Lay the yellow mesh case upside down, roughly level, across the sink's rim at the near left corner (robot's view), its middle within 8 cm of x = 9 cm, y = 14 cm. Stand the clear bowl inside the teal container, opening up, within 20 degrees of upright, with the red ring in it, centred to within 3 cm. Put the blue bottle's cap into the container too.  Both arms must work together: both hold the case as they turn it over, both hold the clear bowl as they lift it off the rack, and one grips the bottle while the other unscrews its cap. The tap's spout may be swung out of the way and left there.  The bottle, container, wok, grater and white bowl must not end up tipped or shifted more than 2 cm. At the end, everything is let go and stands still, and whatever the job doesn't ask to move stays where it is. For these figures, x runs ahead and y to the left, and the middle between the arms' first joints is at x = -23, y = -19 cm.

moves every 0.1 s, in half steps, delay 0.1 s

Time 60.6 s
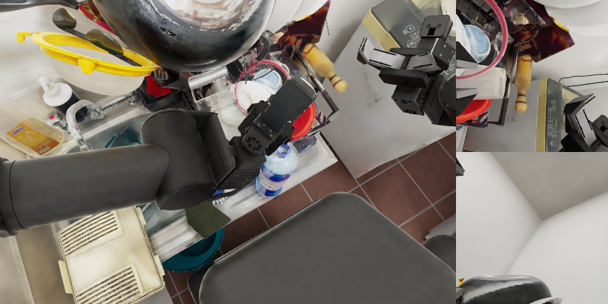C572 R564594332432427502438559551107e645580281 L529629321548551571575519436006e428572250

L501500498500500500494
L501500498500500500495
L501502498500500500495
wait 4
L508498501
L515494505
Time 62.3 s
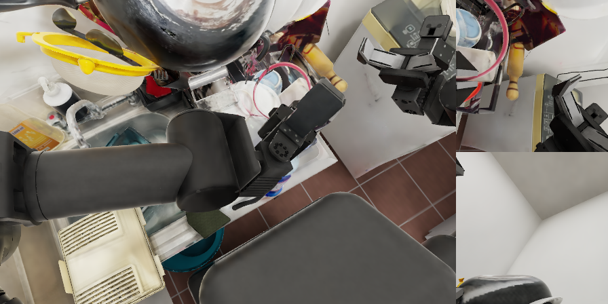C572 R564594332432427502438559551107e645580281 L538626317548551571575518436006e433573254

hold
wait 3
L503474493
L508450482
L499440453476500496495
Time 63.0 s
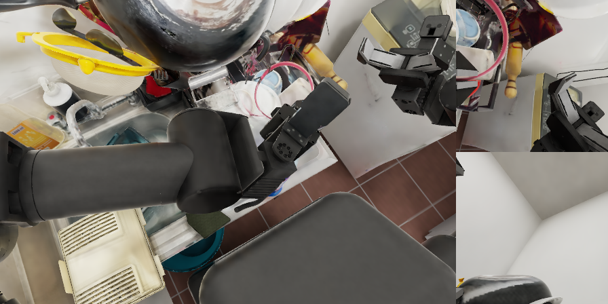C572 R564594332432427502438559551107e645580281 L539621315548552571575518436006e432569253

L485446430451500491495
L470444430447496491495e469466462
L459456429444490492495e472478465
L436494443454470499495
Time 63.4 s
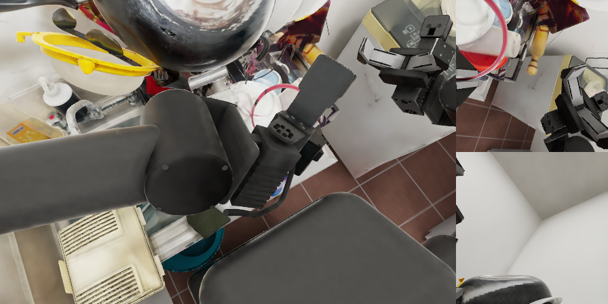C572 R564594332432427502438559551107e645580281 L534614297550575544577486438006e428562247

L410528455466454511495
L401560458472448518495
L397570467479444523495e469530477
L396576469480442524495e472542485
